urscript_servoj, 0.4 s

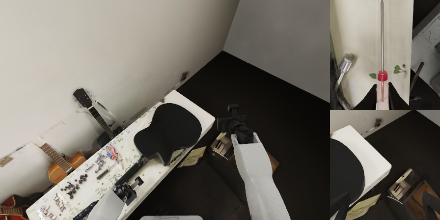R joints 6 -8 0 96 0 -40 1, 595 -280 390, 78 -6 -63, 3 -99 13, 89. L joints -13 24 -25 -70 -15 32 26, 289 246 56, 12 -13 -98, -73 -68 0, 14. Torso joints -30. Base. Camera 157 57 1126, 56 -1 -83, -1 -100 1
servoj([0.0995, -0.1480, 0.0087, 1.6826, -0.0034, -0.6927, 0.0117]) # right
rq_move(2) # right
servoj([-0.2209, 0.4146, -0.4361, -1.2167, -0.2658, 0.5630, 0.4602]) # left
rq_move(214) # left
set_torso([-0.030])
set_base([0.000, 0.000, 0.0000])

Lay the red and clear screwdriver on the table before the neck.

servoj([-0.1971, 0.3813, -0.4440, -1.1377, -0.2673, 0.5192, 0.4341]) # left
rq_move(232) # left
set_base([0.000, 0.000, 0.0003])
